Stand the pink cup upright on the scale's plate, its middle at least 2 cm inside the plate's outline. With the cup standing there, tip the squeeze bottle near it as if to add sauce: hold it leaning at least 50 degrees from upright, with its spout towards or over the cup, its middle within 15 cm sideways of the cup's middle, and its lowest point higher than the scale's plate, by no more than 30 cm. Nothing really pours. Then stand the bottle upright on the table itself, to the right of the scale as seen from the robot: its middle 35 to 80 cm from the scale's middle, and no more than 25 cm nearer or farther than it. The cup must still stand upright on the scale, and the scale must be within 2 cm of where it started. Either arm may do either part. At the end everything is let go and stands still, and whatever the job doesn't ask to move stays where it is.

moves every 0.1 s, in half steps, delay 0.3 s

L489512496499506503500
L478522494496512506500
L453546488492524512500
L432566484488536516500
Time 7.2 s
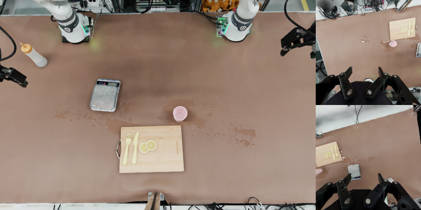C570 R372652328496600499403497522085e365591448 L612632343501600501401501510085e626590456

L409592483484548522500
L393608486479556527500
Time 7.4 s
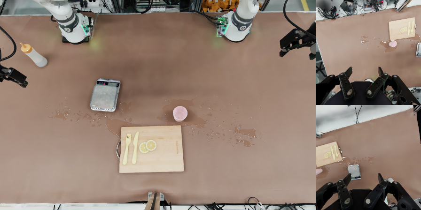C570 R372652328496600499403497522085e365591448 L611634342500600500401500512085e625590456

L387620491476560530500
L386622494476562530500
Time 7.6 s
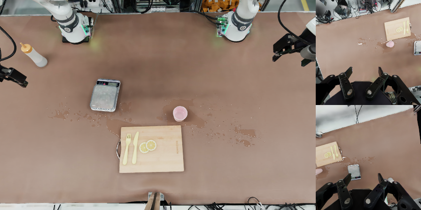C570 R372652328496600499403497522085e365591448 L606639339495600498402496521085e625590456

L389624496475564528500
L390622494474564529500
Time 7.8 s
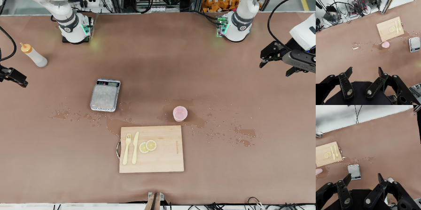C570 R372652328496600499403497522085e365591448 L597648336487599494407490534085e625590457

L391622487474564529500
L391626480474564529500
